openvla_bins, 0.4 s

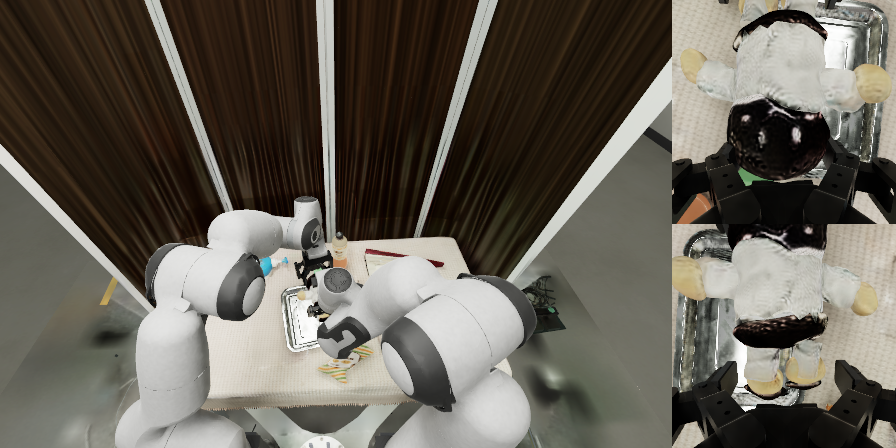R -24 295 1035, -9 48 87, 96 -20 21, 85. L -73 205 1124, 6 86 51, -94 22 -25, 67. Camera 1058, 0 -70 -72

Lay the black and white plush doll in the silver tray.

143 107 95 122 130 127 255 128 127 128 128 128 128 135
